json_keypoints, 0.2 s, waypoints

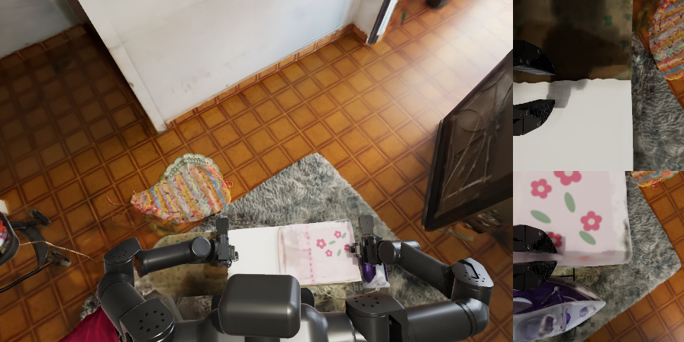R 274 -402 50, 19 0 -98, -2 -100 -1, 10. L 264 131 36, 0 -1 -100, 2 -100 1, 36. Camera 68 -5 1410, 40 0 -92, -5 -100 -2
{"right": {"points": [251.3, -402.1, 167.6, 274.4, -387.1, 49.9, 273.8, -416.7, 49.7]}, "left": {"points": [263.7, 131.6, 156.5, 264.3, 102.8, 36.6, 263.3, 159.0, 36.3]}}

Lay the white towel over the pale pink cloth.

{"right": {"points": [251.1, -402.1, 167.5, 274.1, -391.8, 49.8, 273.8, -411.8, 49.6]}, "left": {"points": [263.5, 132.5, 152.2, 264.0, 103.9, 32.3, 262.8, 160.2, 32.1]}}
